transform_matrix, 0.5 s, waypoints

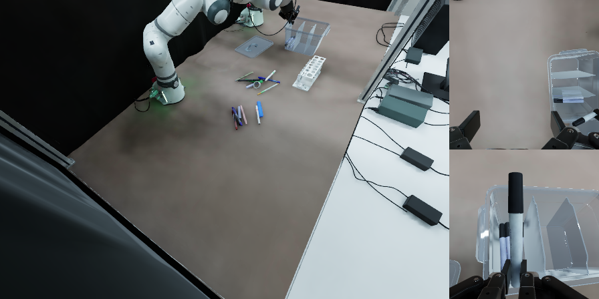R 392 281 193, 21 49 -85, 98 -8 20, 15. L 550 524 478, -1 7 -100, -7 -99 -7, 88. Camera 854 -1146 862, -34 44 -83, 83 55 -6
right matrix: -0.034 0.977 0.209 0.392 0.867 -0.075 0.492 0.281 0.497 0.198 -0.845 0.193; gripper: 0.015
left matrix: 0.997 -0.074 -0.011 0.550 -0.073 -0.995 0.070 0.524 -0.016 -0.069 -0.997 0.478; gripper: 0.088

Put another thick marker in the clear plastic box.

right matrix: -0.011 0.973 0.230 0.400 0.854 -0.110 0.508 0.301 0.519 0.202 -0.830 0.187; gripper: 0.000
